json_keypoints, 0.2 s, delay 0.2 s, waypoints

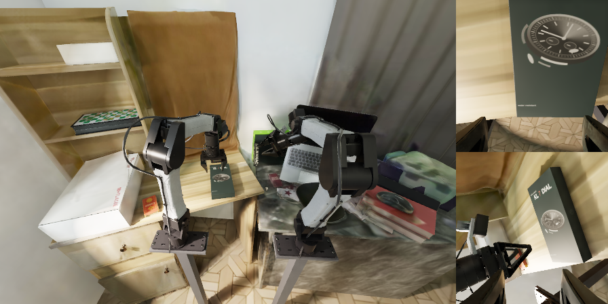R 312 -95 226, 30 76 -58, -22 -53 -82, 41. L 278 123 133, 0 2 -100, 19 -98 -2, 69. Camera -323 7 652, 82 7 -57, 6 -100 -3
{"right": {"points": [275.3, -185.9, 294.6, 318.5, -78.4, 250.7, 305.0, -111.2, 200.4]}, "left": {"points": [277.9, 120.8, 252.6, 286.4, 79.2, 131.9, 269.7, 166.6, 133.4]}}

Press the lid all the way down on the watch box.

{"right": {"points": [275.3, -185.7, 295.0, 318.6, -77.9, 251.2, 304.9, -111.7, 199.9]}, "left": {"points": [277.7, 121.1, 266.4, 289.4, 77.8, 146.3, 272.5, 166.1, 146.5]}}
